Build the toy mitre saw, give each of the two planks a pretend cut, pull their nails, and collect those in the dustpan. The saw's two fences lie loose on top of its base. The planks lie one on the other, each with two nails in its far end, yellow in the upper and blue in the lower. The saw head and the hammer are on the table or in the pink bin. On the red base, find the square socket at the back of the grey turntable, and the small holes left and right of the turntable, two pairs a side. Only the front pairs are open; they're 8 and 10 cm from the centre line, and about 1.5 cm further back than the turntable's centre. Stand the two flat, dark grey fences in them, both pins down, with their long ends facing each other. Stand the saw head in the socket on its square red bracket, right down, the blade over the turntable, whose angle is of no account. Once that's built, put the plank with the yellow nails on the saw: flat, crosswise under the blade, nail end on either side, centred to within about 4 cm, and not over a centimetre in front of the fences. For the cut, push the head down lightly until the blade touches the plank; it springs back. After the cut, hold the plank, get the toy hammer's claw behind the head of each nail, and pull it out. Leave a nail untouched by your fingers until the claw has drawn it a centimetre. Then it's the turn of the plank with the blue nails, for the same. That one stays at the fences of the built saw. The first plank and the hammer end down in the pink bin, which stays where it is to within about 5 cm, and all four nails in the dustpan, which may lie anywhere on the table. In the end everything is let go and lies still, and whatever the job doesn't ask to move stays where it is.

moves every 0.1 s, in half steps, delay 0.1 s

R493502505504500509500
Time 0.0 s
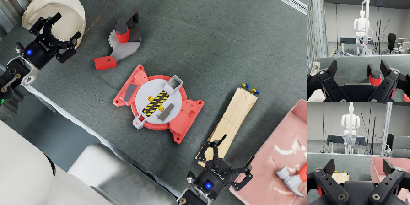C574 R568740288564493577577494436089e495729194 L445729377570490571430505571089e374725285

R487504509508502521500
R482504513511502529500
R478506513513502532500e490500502
R478506513514502534495e494500499 L509506491500506510500
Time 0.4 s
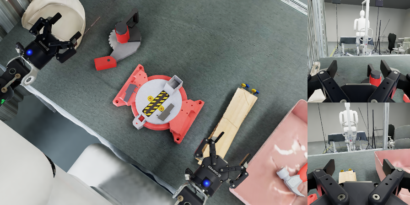C574 R566741290565499576575511435089e493730196 L445729377570490571430505571089e374724285

R477506516513500535495 L516512484497510520500
R477504516513500535495 L523516477496514525500
R476504514514502534500 L526518472496516530500
R479506512514504534500e498500501 L527518469496518532500
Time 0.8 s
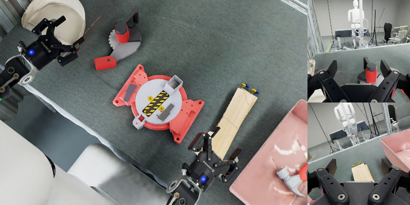C574 R561742294565509576569537437084e490730197 L449732374576503565435496576089e371723287

R478506513513502535500e508500497 L527518469496520532500
R477504516511500534500 L528520470496520532494
R478502518514502534500 L529518472496518532494
R480502517514502534495e502502506 L529516472496518532495
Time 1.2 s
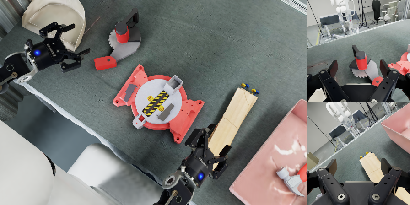C574 R556744296562519576554559441083e489730198 L455737368581525554448485584085e367720291

R479502515514502534495e513502501 L528516470497518531500
R480502517513500532495 L528516470497518531500
R480502517511502534500 L529516472496520532500
R478504518507502534500 L529514472496520532500
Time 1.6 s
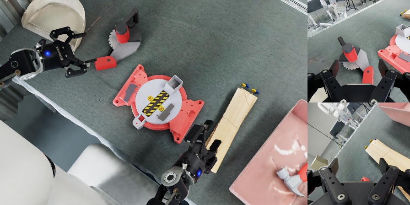C574 R551746299557528577535577446078e489730200 L461742361578547542465478591083e368717297

R476506522505498535500e523502505 L529514472497518531500
R475506523499494533500e542504504 L531514471497518531495
R474508526491488529500 L531514471496520532495
R470508531490488531500 L532512473495520531500
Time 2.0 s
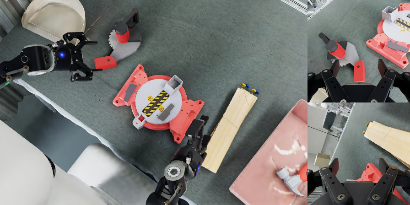C574 R545749303546542578515583447077e491731203 L467747355568567530483475595080e373716305

R474508528490488531500 L530514474495518531500
R472508530490488531500e542502532 L530516474496518532500
R474510528487488531500e544500535 L532516473497518531500
R474510528486486529500 L532514473496518530500e553484548
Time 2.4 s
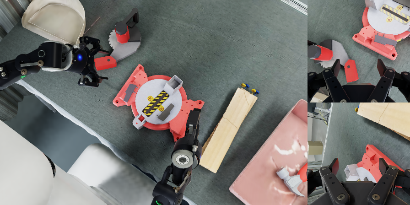C574 R538752309526558577499580440077e496731210 L472751349553583518503477597078e383715314

R472510530487488531500 L531514471495518531500e556478548
R476510524486492529500 L527514479496518532500
R472508527486496529500 L530516474495520531500
R470512524490498527500 L532516473496518530500
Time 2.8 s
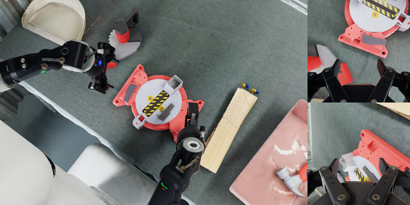C574 R532756313506571571488571430077e496731221 L478755342533594509521484597078e394713322

R486502515496500512500 L521506485499510516500e539470534
L509498496e506472530
L494498509
hold
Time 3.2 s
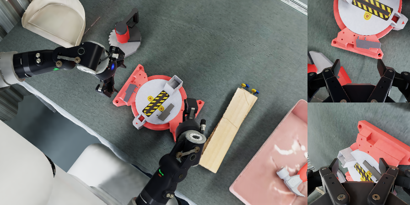C574 R530757315500573568483567428077e491729230 L481757340524597506528487595078e402709326

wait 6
R500500503e502500499
R502496506502500499500e506500498
R504490512505498497500e512502496
R504486517508496494500e520502491
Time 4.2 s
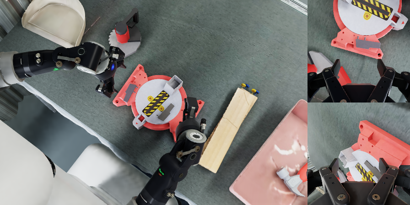C574 R530756316500572569483568429077e492729230 L481757340524597506528487595078e402709326

R508484519509496491500e526504489
R508482521510498490500e529502489
R507480524510498490500e534502489
R505480524510496490500e538502488
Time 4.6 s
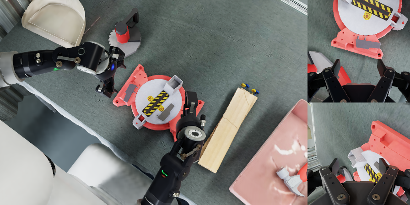C574 R530752321502567574487574434077e497729228 L481757340524597506528487595078e402709326

R503480522511496492500e541500486
R501484519510496493500e543498484
R499488516507498495500e545498483
R497494510505500497500e546496482
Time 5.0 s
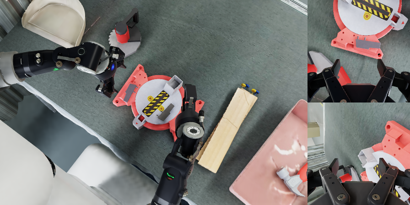C574 R530748326503560580491580440077e505729225 L481757340524597506528487595078e402709326

R498500504e546494482
R497504500e545492483
R498508497497502500500e545492483
R499516488496502501500e542490483
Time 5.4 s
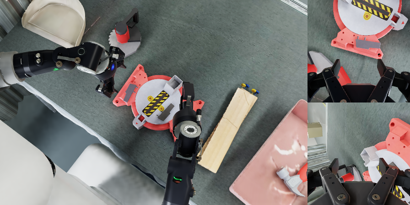C574 R529748327503559581491580441077e514728222 L481757340524597506528487595078e402709326

R501520484493502500500e541490481
R502524482491504501500e537488483
R503522480491504501500e534488486
R504524478488504501500e530490486
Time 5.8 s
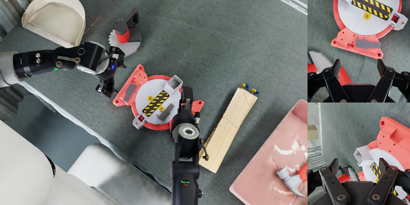C574 R528752324504563577487577438077e522726219 L481757340524597506528487595078e402709326

R505522479490504500500e526490489
R505518479493504500500e522492489
R506514484493502500500e516494491
R503508490e509496496
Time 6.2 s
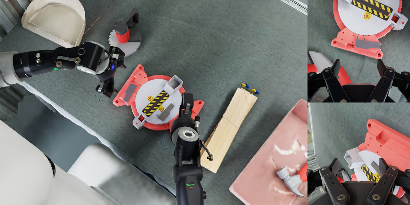C574 R529756320506568573485573433077e526724217 L481757340524597506528487595078e402709326

R502502496e503498498
hold
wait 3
R496504498492506503500 L507506493498506511500
R493506497487510506500 L514510485497510520500
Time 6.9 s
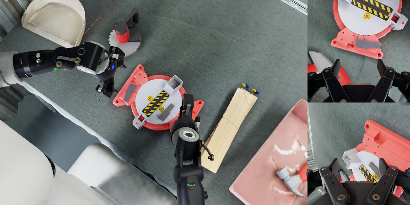C574 R529757319506570571484571431077e527724217 L481757339522597505529488595078e403709327

R484504502484512512500 L521512481496514522500
R486504500479514512500e533480536 L522514479497514527500e566464524
R494502502479514508500 L522512482497512524500e562458525
R491504501477516509500 L517506493499512520500
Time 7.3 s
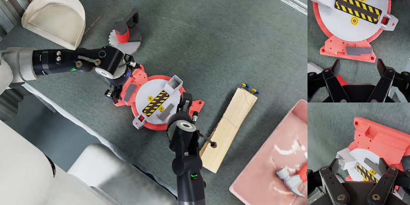C574 R527759318507580560471559424077e528723223 L485760334505600500539498592078e414705329

R482504503478516511500 L508504494500506510500
R483502504478514511500
R482504503478514513500e500488542 L498502504e501472522
R485502503479516512500e569444542 L497502502e501464526
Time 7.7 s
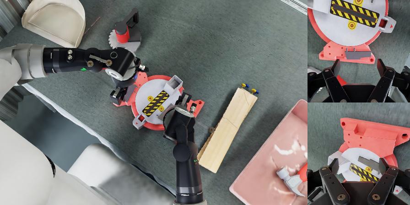C574 R524760317506590543458542420077e529720231 L487761332499600499542501591078e420702330

R487502502478516511500 L495496511
R510502498475514503500 L496498505
R500502500477514506500
R498502501479514505500 Le506474515
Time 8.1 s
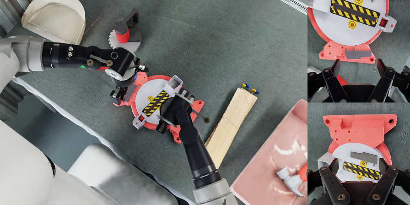C574 R519762317500596527444522420077e541707241 L487761333499600500542501591078e420698333

R501500502487508502500e517458532 Le508468519
R498498504488508504500 L497498510
R493502500483512507500
R491502501489508505500
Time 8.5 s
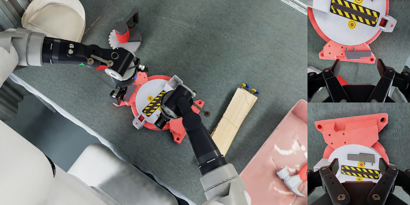C574 R518763316497599515437509423077e545699248 L487761333499600500543501591078e421694336

R495500503491506504500 Le506482508
R490504500487508506500e500474527 Le507480510
R495500503494504502500e499478520 L500496507
R502496503
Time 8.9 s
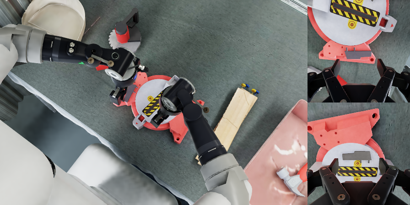C574 R517763316493599507433500426077e544695252 L487761333499600500542501591078e421692337

hold
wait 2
R500510500494500495500 L498512501
R500522500490500490500 L498522501
R497524502491500491500 L498528497
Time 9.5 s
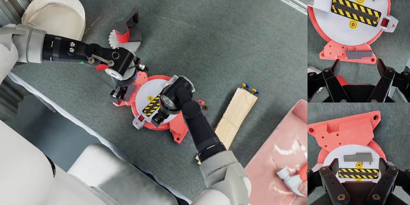C574 R517764316496600504433501426077e543694254 L487762333499600500542500591078e422692336

R498522501494500495500e492480523 L498524497
R500518500497500495500e496476522 L499520498
R507510503498500494500 L500516500
R500512500 L499514498
